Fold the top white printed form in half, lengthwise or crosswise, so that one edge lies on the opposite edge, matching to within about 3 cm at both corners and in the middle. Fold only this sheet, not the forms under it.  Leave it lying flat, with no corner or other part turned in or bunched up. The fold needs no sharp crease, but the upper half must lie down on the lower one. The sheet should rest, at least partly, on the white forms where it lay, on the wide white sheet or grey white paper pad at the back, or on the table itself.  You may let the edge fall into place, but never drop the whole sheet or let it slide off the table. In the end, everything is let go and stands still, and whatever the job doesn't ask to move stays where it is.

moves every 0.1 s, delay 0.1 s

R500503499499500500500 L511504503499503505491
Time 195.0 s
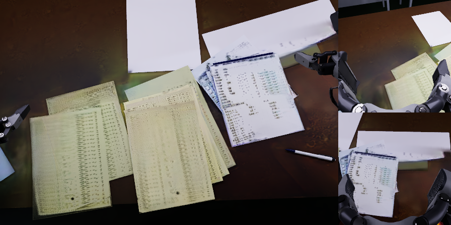C574 R579652333475560576595499532121e594660222 L410645304522528593597500477121e427671187

R500506499497501499500 L523508506498506510492
R500511498495501498488e516491498 L540513510497512515479
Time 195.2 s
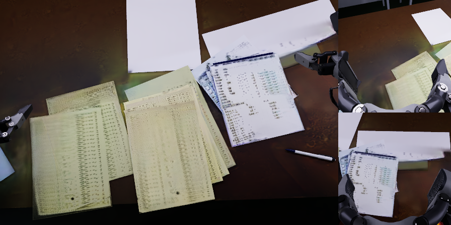C574 R579653333476562575595499531121e595659222 L414647305523531592596506473114e427671188

R500513498494501498488e521488498 L550517511497515519483
R504516498493501497482 L558520510497517522471
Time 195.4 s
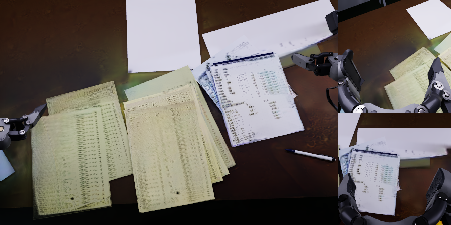C574 R578656332477565572595500530111e597658222 L423651307528537589591519463099e426671188

R503516498493501497489 L563522509497519523480e476495503
R501516497492501497484e514488502 L565521506498520522470e469492505
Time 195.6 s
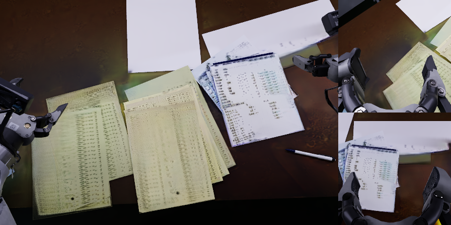C574 R579659332479569569595500530101e600656222 L436655308532543584581533452081e422670189

R501516497492501498489e518485502 L564524502498520522480
R504516498493502496484 L565524499499521521471
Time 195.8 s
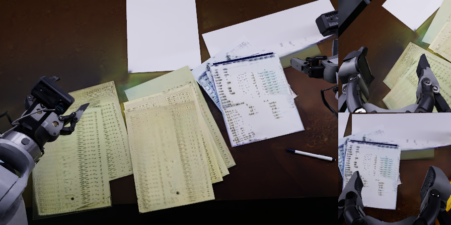C574 R578663331480574565596501529092e602654222 L448660309536550579567545441063e418669191

R503516498493502497489 L565523498500521520480e478490522
R501516498493501498484e511487504 L564523495501521519472e476488525
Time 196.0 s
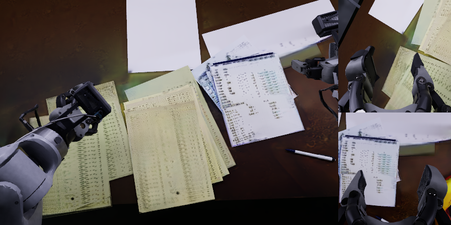C574 R579666330482577561596500528083e604652223 L462665308540555574551554433045e414667196

R501515498493501498489e513484505 L562525492501521519481
R505515498492501496484 L563524490501520518473
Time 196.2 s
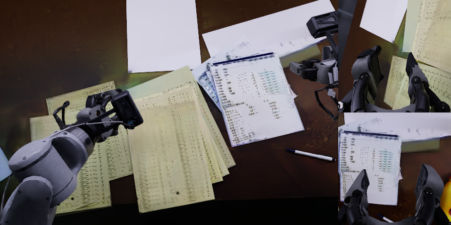C574 R579669330483580557596501527073e605650224 L474670306542560568532561427028e412665201

R502516498492502497489 L563523489501520516482e498490535
R500516498493502497484e506488507 L563523486502520515480e498487537
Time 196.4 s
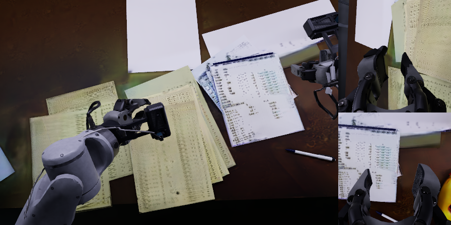C574 R579673329486584552597500526064e606648225 L487675303545564563514564425012e412664208

R499516497493501498489e509485506 L559524484503520516488
R505515498493501497490 L561523481503520514500
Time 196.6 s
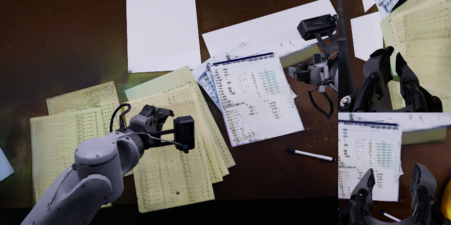C574 R578676328487587548597501525054e607646227 L499680300545568558496567426000e414662214

R504515498493502497495 L562522480503519513500e518490534
R501514498493502497500 L557521480503517511500e517487535
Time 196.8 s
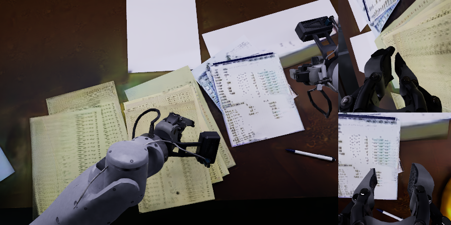C574 R580679328489590543597500524050e607645228 L511685295547571553480567429000e418660220

R499513498493501498500e504486509 L551519481504516511500
R499511499494501499500e507484508 L543517483504513509500
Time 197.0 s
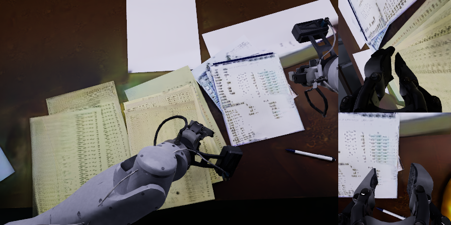C574 R578682327490592538597501523050e607643230 L522689291547573550467567434000e423659226

R506509500496501497500 L538514484503511507500e518488523
R503507500497501498500 L528511488502508505500e511486522
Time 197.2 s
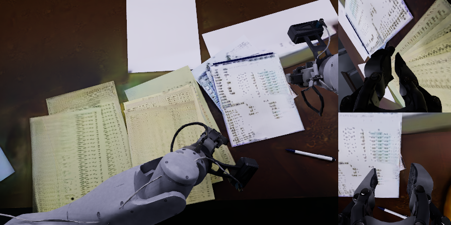C574 R579684327492593536597500523050e607641231 L530692287547574548459567438000e427657230

R500506499 L520507492503506504500
R500502500e505491502 L510504496501503502500
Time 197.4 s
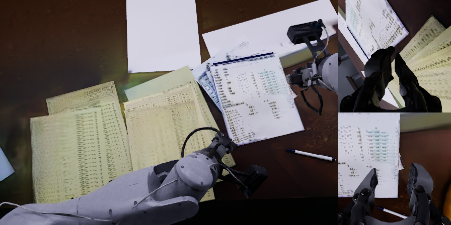C574 R579685327493594534597500522050e607640232 L534693286547574548454567441000e429655233

Re506490502 L503502498
R505499501
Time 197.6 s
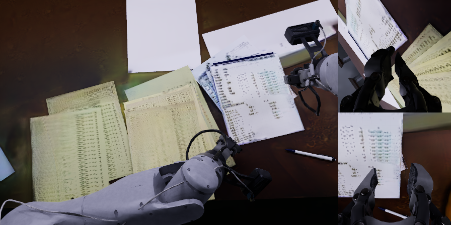C574 R579686326492594534597500522050e608639232 L534694285547574547454567442000e430655233

hold
hold
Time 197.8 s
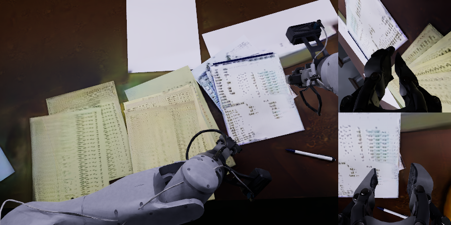C574 R579685327493594534598499522050e609638232 L534694285547574547454567442000e430655233

hold
hold
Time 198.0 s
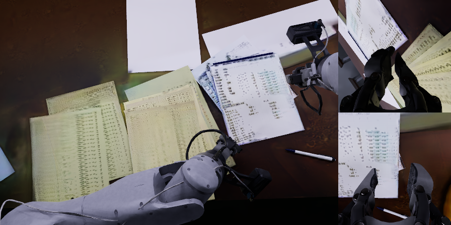C574 R579686327493594534598499522050e609638232 L534694285547574547454567442000e429655233

hold
hold
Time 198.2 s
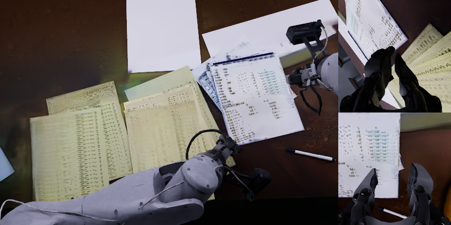C574 R579686327493594534597500522050e609638232 L534694285547574547454567442000e429655233

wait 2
R501511500493500498487 L508506507
R503523499485500497487 L516512514
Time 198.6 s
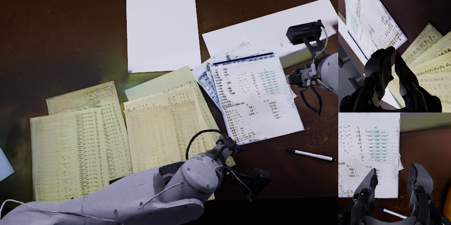C574 R580688326494595530598499522045e607638234 L535695286547575547453566441000e431654234

R500526499484500497492 L516513514
R500522500487500497500e482487524 L511512510e509490512
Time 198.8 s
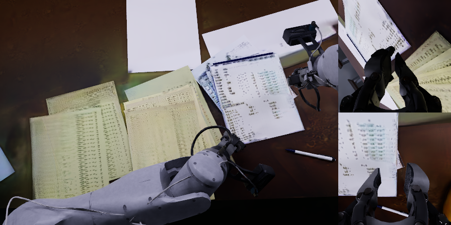C574 R581693326496598518598500522038e603637238 L539698289547575547453566441000e434653236

R499519500489500497500e485485520 L508511507e506490512
R503513502492500496500 L504509505
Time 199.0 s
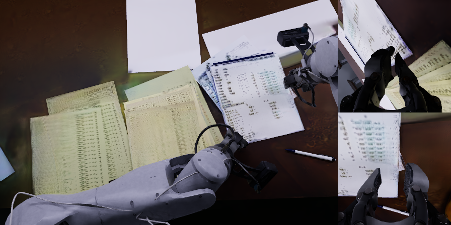C574 R581698325498599510598500522038e600635243 L541701290547575547454566441000e435652237

R499511501494500498500 L502507502
R498510500495500499500 L501505501
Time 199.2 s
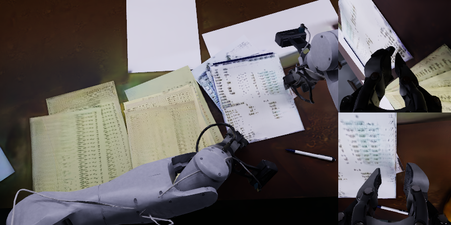C574 R581700326499600506598500522038e597634245 L541702291547575547453566441000e436651238

R499508499495500499500e492490510 L501504500
R499506500496499499500e493488510 L502504500
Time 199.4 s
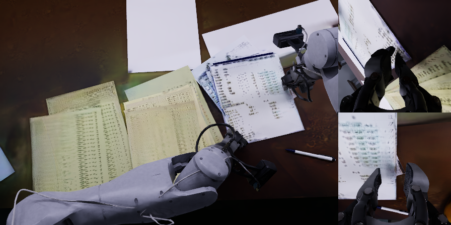C574 R581702325498600502598501522038e595632247 L541703291547575547453566442000e436651238

R502502502 L501503500
R500503501 L501503500
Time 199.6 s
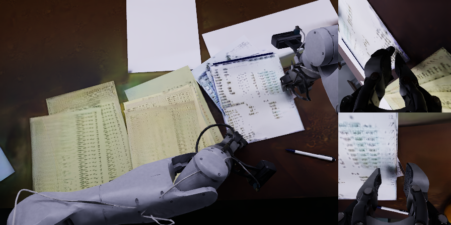C574 R582703325500600500598500522038e594631249 L541704291547575547453566442000e436651238

R499505500 L501504500e500497503
R499507499 L501506500e500497503
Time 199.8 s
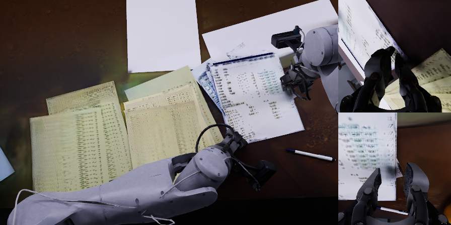C574 R582703326500600501598500522038e594631249 L541705291547574547454567441000e436651238

R498506498499500500463e500495502 L500504500
R499504498499500500463e501494502 L499503500
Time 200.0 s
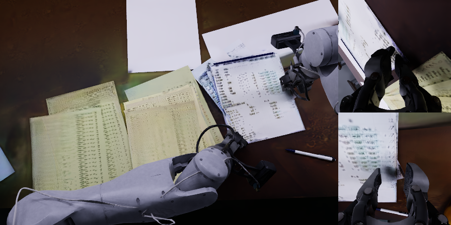C574 R580705325498600500598502522024e594630249 L541705291548574547454567442000e436651239

R504499501500500498477 L499502500
R500501500500500499493 L499502499
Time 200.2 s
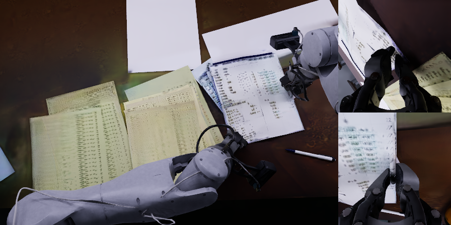C574 R581705325500600500598500522008e594629249 L541705291548574547454567442000e436651239

R499500500500500500493 L499503499
R499500500500499500493 L499502500
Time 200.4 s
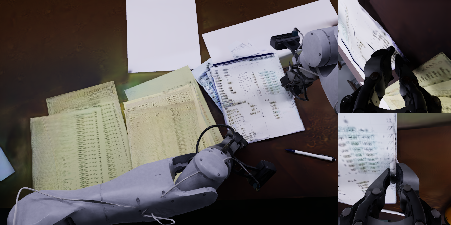C574 R581705325500600500598500522008e594629249 L541705291548574547454567442000e436651239

L499502500
L499502499
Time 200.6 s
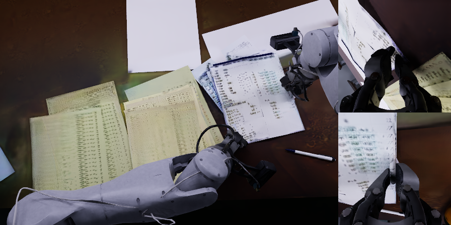C574 R581705325500600500598500522008e594629249 L541705291548574547454567442000e436651239

L499502499
L499502499
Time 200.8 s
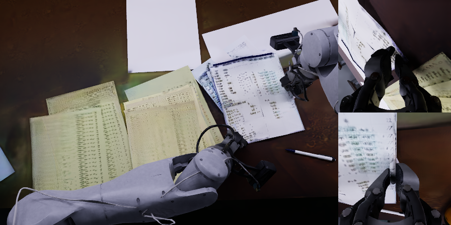C574 R581705326500600500597500522008e594629249 L541705291548574547454567442000e436651239

L499502499
L499502499
L499502499
L499502499
L499502500
L499502500
L499502499
L499502499
L499502499
R502489500502500494493 L499502499
R504479501503500488493 L499502499
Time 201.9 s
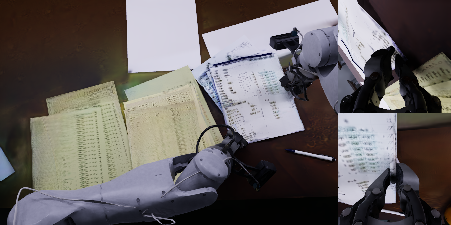C574 R582704325504600500598496522008e595629249 L541705291548574547454567442000e436651239

R501469502504500487493 L499502499
R499464501504500487493 L499502499
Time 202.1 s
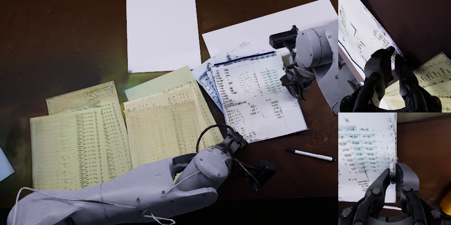C574 R582698325514599502597486521008e596626250 L541705291548574547454567442000e436651239

R499471501503499491493 L499502499
R497471501503499492493 L499502499
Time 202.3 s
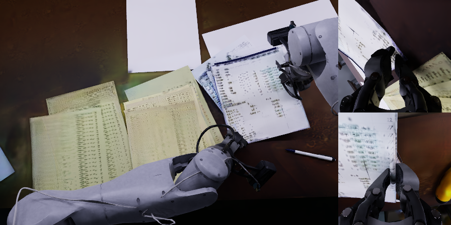C574 R581692325520598504595479522008e597621251 L541705291548574547454567442000e436651239

R491469498502500492493 L499502499
R487464499503500492493 L499502499
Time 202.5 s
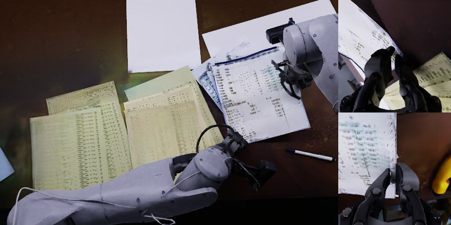C574 R579687324525597505594474521008e597614252 L541705291548574547454567442000e436651239

R492474501503499494493 L499502499
R486480499502499496493 L499502499
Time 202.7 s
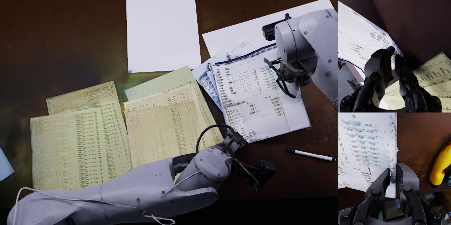C574 R576681324529595507593470522008e596608253 L541705291548574547454567442000e436651239

R478481495501500496493e487472507 L499502499
R470477495501499496493 L499502499
